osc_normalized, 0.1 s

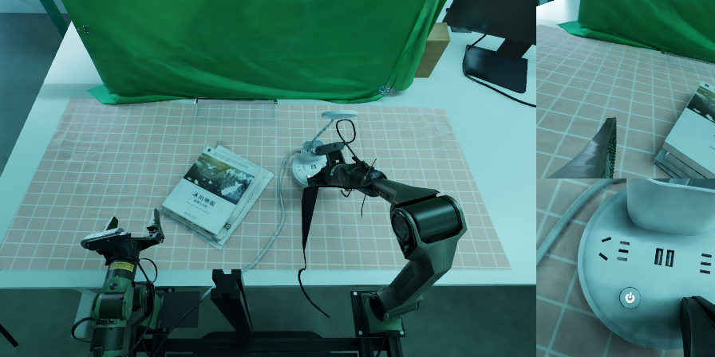R 374 -179 43, 49 15 -86, 29 -96 0, 0. L 176 318 148, 97 11 -23, 15 -97 18, 100. Camera -124 -2 889, 49 -1 -87, 2 -100 2

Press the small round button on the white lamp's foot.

[-0.001, -0.002, -0.002, 0.000, 0.000, 0.000, 1.00, 0.000, 0.000, 0.000, 0.000, 0.000, 0.000, -1.00]
